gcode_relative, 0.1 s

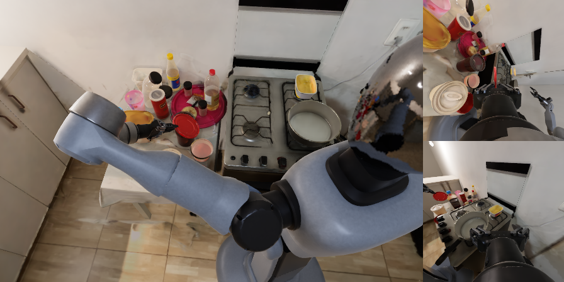R 303 -458 383, 75 31 -59, 39 -92 1, 102. L 472 282 302, 22 -83 -51, -8 -53 84, 7. Camera -106 342 1113, 49 -18 -85, -33 -94 0

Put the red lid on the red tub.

T2 G91 G1 X-21.8 Y24.7 Z-2.0 A-1.8 B-0.8 C3.4 S0.0
